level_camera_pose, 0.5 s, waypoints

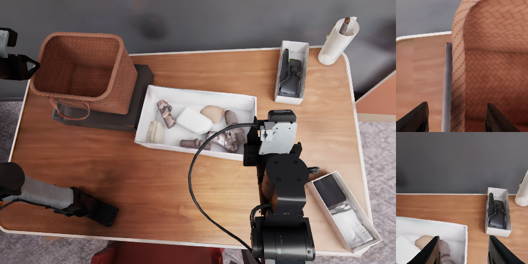R 77 498 159, 1 37 93, 100 0 -1, 41. L -598 572 397, 2 81 59, 99 7 -13, 49. Camera 868, -13 95 27, 99 13 0
R519625290501537593600500499041 L350643349502581559599507487049

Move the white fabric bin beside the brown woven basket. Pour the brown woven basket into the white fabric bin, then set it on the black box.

L350630341500580560599508489049
